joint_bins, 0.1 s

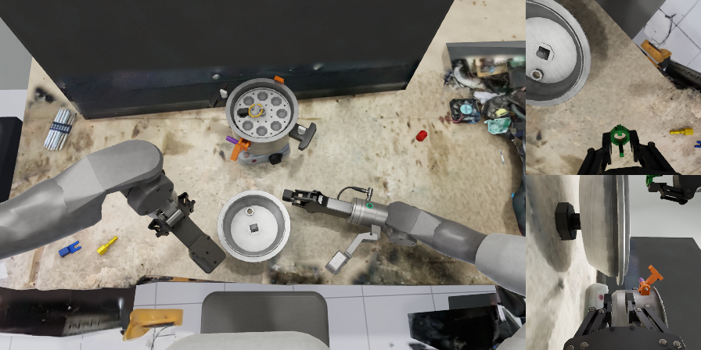R joints 72 55 -122 -92 -36 -18 -50, 383 -52 65, 26 97 0, 0 0 100, 17. L joints -143 41 136 -122 -37 14 -68, 308 162 144, 0 0 -100, -71 70 0, 23. Camera 146 0 849, 34 0 -94, 0 -100 0

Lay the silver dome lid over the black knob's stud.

128 128 128 127 128 128 128 59 128 128 128 128 128 128 128 0
